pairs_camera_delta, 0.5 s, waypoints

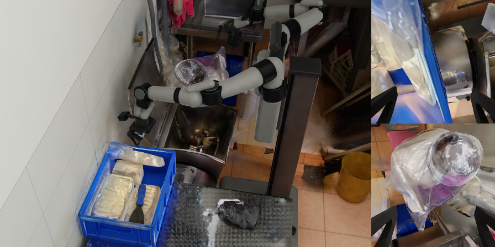R 198 -408 2373, -41 62 67, -89 -41 -17, 89. L -189 63 2010, -4 72 70, 46 -61 65, 85. Base. Camera 1627, 0 -73 -69

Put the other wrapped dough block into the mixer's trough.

R: position x=+0 y=+0 z=+0 rotation rx=-0.1 ry=+0.0 rz=+0.0 | L: position x=-53 y=+101 z=-12 rotation rx=+8.1 ry=-20.9 rz=-3.9 grip=-1 | base forward=+0 left=+0 turn_left=+0.0
